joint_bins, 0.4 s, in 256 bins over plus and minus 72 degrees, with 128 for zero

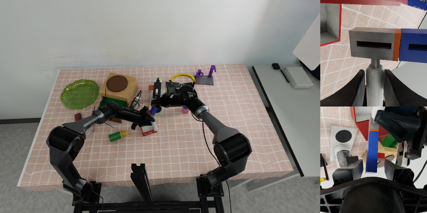R joints 22 89 -67 36 35 -11, 358 -61 212, 44 55 -71, -32 83 45, 43. L joints -25 103 -62 -74 50 2, 290 -26 139, 1 -82 -58, 36 -54 76, 21. Camera -158 -44 950, 55 -3 -83, -6 -100 0

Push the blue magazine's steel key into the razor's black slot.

128 128 128 128 128 128 112 128 128 128 128 128 128 21
